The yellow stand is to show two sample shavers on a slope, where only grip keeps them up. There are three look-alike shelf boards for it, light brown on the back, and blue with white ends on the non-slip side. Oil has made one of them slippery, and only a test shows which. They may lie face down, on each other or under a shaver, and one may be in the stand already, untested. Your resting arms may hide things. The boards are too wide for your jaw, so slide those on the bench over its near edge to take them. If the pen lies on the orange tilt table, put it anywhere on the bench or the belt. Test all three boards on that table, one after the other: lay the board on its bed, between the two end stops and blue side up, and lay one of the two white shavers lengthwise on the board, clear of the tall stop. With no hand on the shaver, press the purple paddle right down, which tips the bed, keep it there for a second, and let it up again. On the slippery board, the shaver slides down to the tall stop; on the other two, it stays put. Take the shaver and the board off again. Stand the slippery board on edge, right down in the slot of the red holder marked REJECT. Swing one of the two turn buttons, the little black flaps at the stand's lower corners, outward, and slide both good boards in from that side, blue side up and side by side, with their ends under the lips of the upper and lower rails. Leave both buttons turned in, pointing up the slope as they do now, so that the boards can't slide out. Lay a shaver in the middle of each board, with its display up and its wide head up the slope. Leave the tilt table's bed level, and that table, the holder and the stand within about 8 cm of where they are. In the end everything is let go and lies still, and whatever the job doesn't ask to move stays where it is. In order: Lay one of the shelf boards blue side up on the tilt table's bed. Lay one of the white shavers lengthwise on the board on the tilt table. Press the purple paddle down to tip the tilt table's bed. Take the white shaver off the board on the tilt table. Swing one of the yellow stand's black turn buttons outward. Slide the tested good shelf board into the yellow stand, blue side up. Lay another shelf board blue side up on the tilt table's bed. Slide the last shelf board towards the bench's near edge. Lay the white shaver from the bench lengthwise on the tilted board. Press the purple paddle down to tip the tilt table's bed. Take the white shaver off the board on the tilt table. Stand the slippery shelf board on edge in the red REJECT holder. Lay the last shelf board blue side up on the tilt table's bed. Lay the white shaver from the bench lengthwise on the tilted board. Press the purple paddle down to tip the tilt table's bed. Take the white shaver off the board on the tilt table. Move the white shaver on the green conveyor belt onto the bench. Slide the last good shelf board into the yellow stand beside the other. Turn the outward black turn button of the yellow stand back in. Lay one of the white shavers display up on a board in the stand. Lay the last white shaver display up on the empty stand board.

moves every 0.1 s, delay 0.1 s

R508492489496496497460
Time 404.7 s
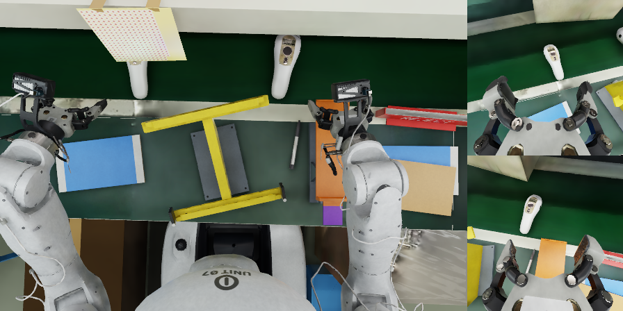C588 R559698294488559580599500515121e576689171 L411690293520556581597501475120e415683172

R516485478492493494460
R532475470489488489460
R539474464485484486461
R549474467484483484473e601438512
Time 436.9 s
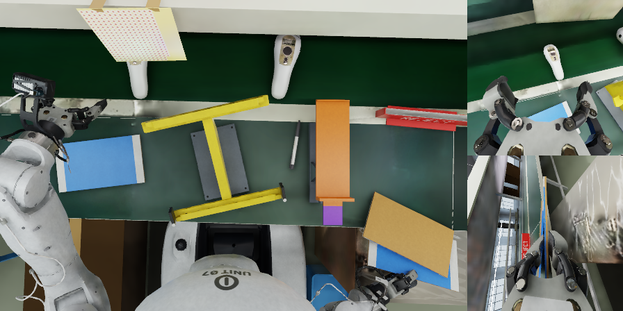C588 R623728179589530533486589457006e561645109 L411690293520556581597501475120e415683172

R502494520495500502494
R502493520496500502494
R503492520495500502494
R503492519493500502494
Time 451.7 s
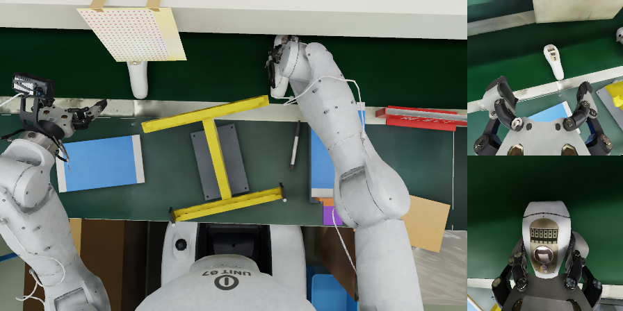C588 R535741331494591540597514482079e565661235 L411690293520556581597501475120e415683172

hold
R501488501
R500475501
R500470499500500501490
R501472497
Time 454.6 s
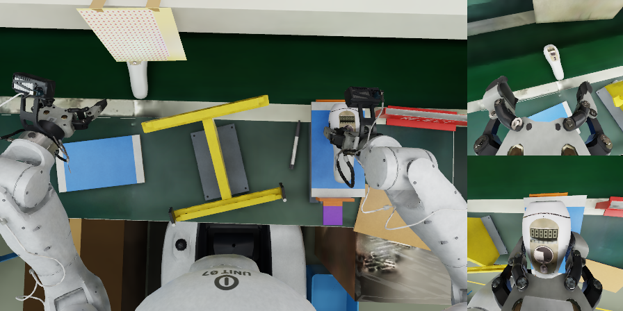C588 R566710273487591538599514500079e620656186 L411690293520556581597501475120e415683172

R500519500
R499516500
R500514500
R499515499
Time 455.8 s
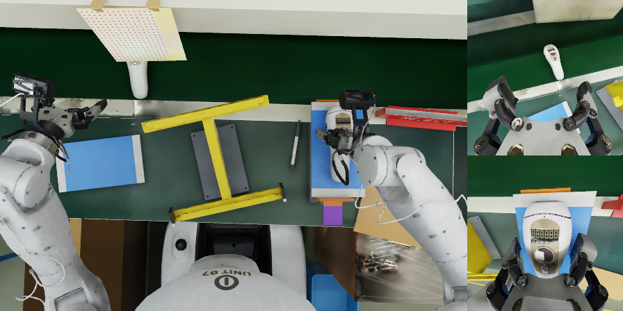C588 R566719273488592537599513500103e618658185 L411690293520556581597501475120e415683172

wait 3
R501486497
R502472495
R503465496
R503467496
R506475495502498500500
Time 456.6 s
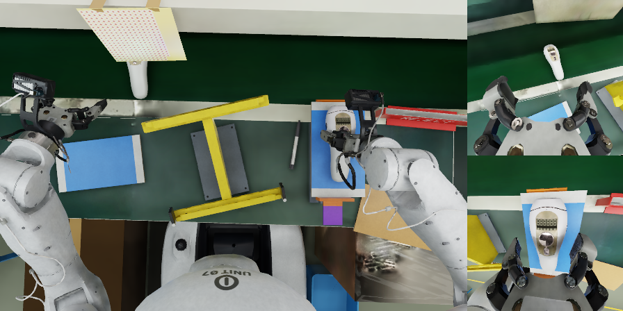C588 R567709271487592536599514500103e621654184 L411690293520556581597501475120e415683172

R509483494504497501500
R520493486509494502500
R529499479513490503500
R536503466518487504500e479511396
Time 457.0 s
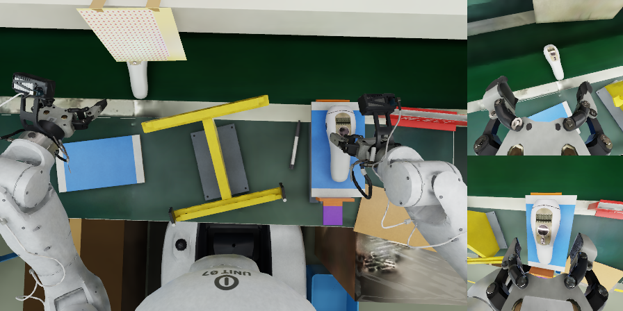C588 R571702269483588544598516507103e624648175 L411690293520556581597501475120e415683172

R542503455525485506500e452525370
R550505444527489505500e435514363
R555508435526493502500e428494376
R541512434520496499500e432481405
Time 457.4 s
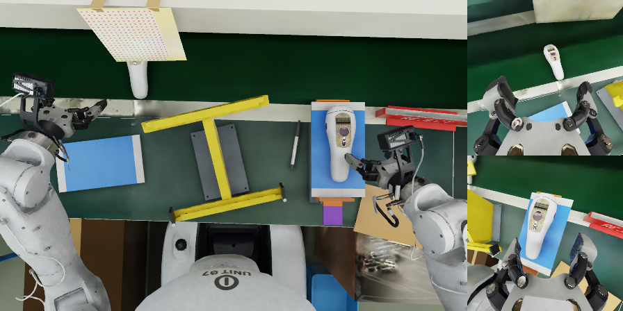C588 R579700260466569564593517532103e612652143 L411690293520556581597501475120e415683172

R525514439515497498500e440479434
R506517449507497496500
R495519457503496494500
R484520463499494494500
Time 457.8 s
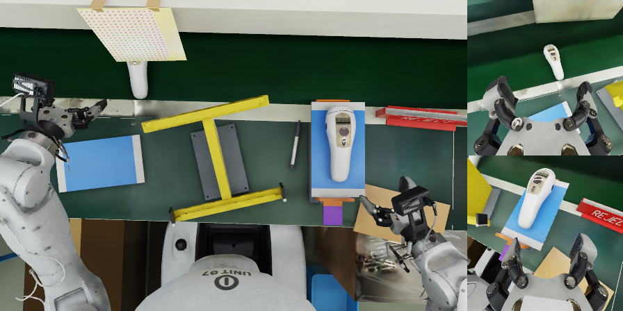C588 R586705238464557574591504541103e591646117 L411690293520556581597501475120e415683172

R480522467496494495500e490479488
R479518476495494497500e501480493
R481517480495495498500
R488518490497497498500
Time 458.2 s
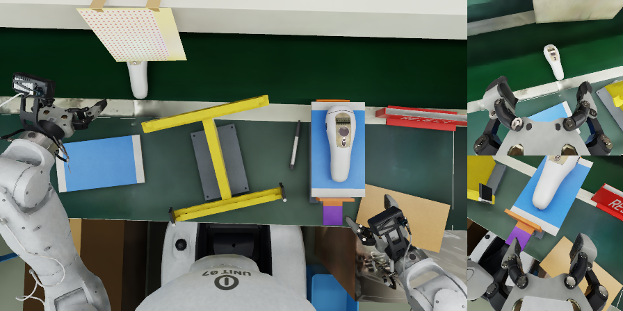C588 R579713227463563568588500548103e586640113 L411690293520556581597501475120e415683172

R493522495
R497521498e507505505
R499519499e509504506
R499518499
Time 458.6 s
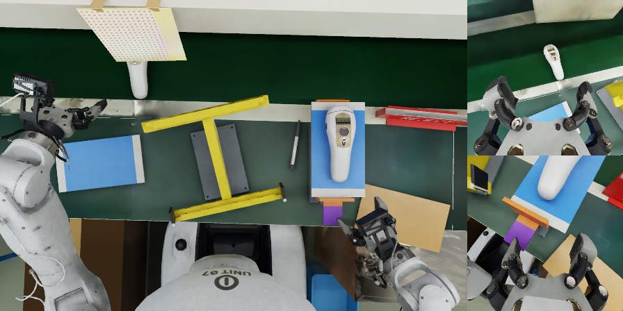C588 R577720225463564567587500549103e586641113 L411690293520556581597501475120e415683172

R499517500
R499517500
R500517500
R500517501
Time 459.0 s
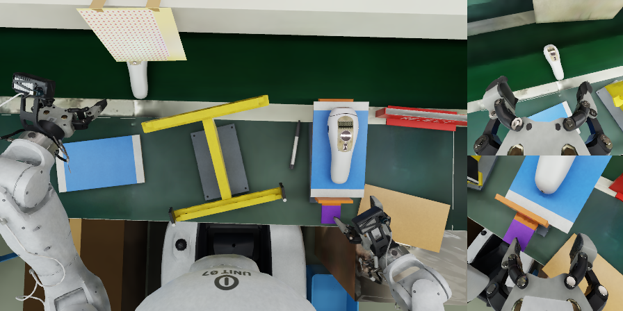C588 R577726225462564567587500549103e588644115 L411690293520556581597501475120e415683172

R500517502
R500517503
R500517503
R500515503
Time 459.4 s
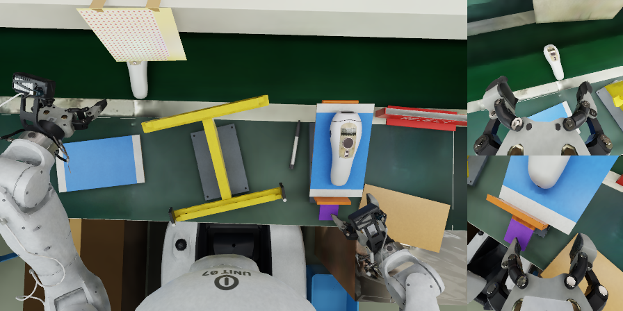C588 R577732226462564567587500549103e589648117 L411690293520556581597501475120e415683172

R500512502e506505506
R500508501e506502504
R500504499
R500503499
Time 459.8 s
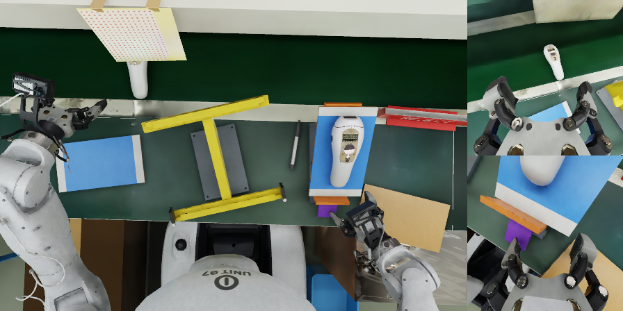C588 R577736227462564567587500549104e590650119 L411690293520556581597501475120e415683172

R500503499
R500503499
R500503499
R499503499
R500503499
R500503499
R499503499
R499503499
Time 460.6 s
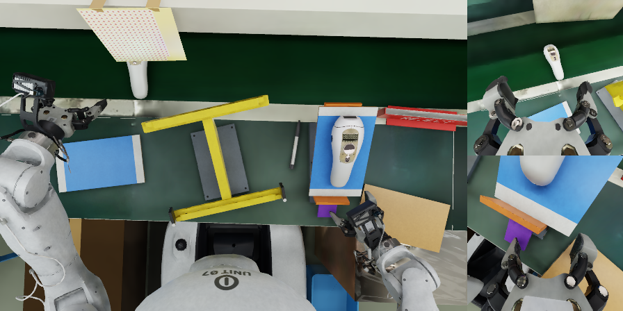C588 R577736227462564567587500549104e590650119 L411690293520556581597501475120e415683172

R500503499
R500503499
R499503499
R499503499
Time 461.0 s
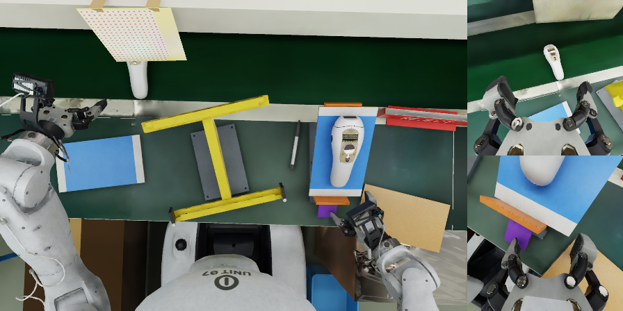C588 R577736227462564567587500549104e590650119 L411690293520556581597501475120e415683172

R500503499
R499496497
R499489495
R500484494
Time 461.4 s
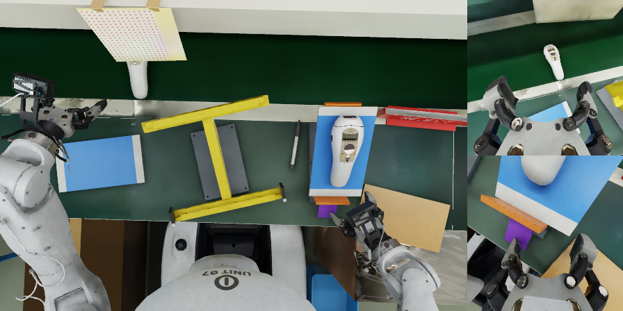C588 R577735227462564567587500549104e590649118 L411690293520556581597501475120e415683172

R500483495
R499483496
R499482497
R500483497
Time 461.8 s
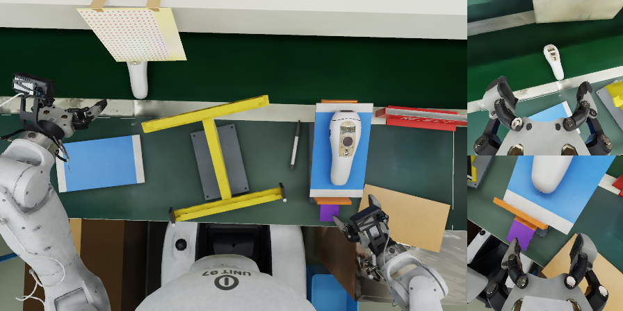C588 R577728225462564567587500549104e589644116 L411690293520556581597501475120e415683172

R500485498
R500484499e504487497
R499482500e504485497
R499481499
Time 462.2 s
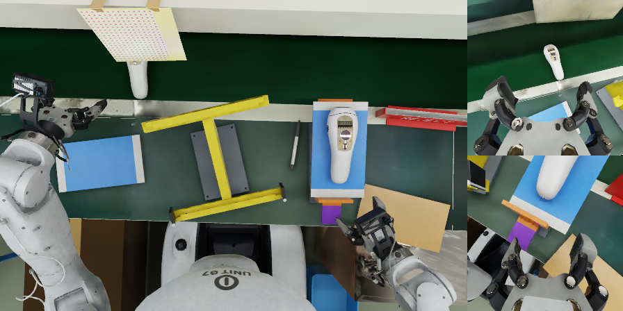C588 R577721225462564567587501549104e589639114 L411690293520556581597501475120e415683172

R500479499
R500487499
R500496499
hold
